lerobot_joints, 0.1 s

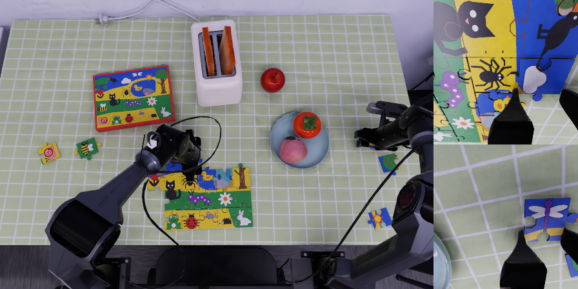R joints -27 119 -80 2 55 -17, 354 -474 11, 0 0 -100, -20 -98 0, 49. L joints -32 115 -77 -12 50 -117, 317 52 15, 0 -20 -98, 100 2 -1, 55. Camera 149 -3 848, 25 -1 -97, -2 -100 0
{"right_j1.pos": -27.3, "right_j2.pos": 119.2, "right_j3.pos": -80.1, "right_j4.pos": 2.0, "right_j5.pos": 55.0, "right_j6.pos": -16.6, "right_grip.pos": 49, "left_j1.pos": -32.1, "left_j2.pos": 115.4, "left_j3.pos": -76.7, "left_j4.pos": -11.7, "left_j5.pos": 49.9, "left_j6.pos": -116.9, "left_grip.pos": 56}

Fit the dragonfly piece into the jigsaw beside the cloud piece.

{"right_j1.pos": -27.3, "right_j2.pos": 119.3, "right_j3.pos": -80.3, "right_j4.pos": 2.0, "right_j5.pos": 55.2, "right_j6.pos": -16.6, "right_grip.pos": 42, "left_j1.pos": -32.0, "left_j2.pos": 115.4, "left_j3.pos": -77.0, "left_j4.pos": -11.7, "left_j5.pos": 50.1, "left_j6.pos": -116.8, "left_grip.pos": 49}
